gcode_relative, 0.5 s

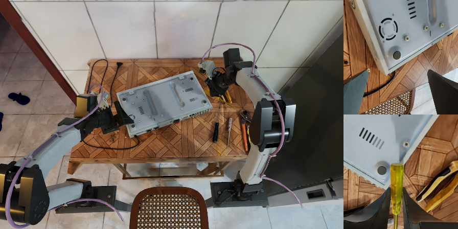R 428 -234 101, 32 41 -86, 80 -60 1, 16. L 283 171 93, 49 -51 -71, 4 -80 60, 87. Camera -85 -13 856, 47 -3 -88, -3 -100 1

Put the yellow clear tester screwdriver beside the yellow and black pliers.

T1 G91 G1 X49.9 Y-54.1 Z0.9 A0.1 B-0.3 C-14.3 S1.3
T2 G91 G1 X0.2 Y0.3 Z0.4
